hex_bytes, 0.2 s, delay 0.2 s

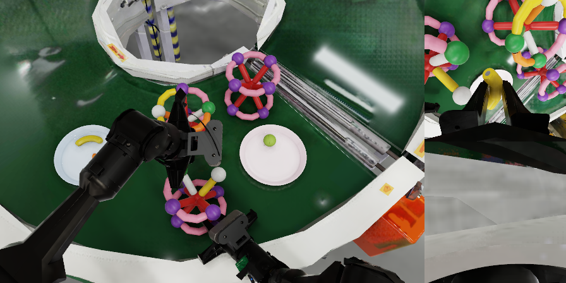R -21 796 193, -62 41 67, -76 -9 -64, 17. L -47 641 305, 28 88 39, 4 -42 91, 17. Camera 838, -1 90 44, 100 1 0

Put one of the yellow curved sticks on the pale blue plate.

8107FC8007FC81B807829AA68D68C177E9505AFFFF
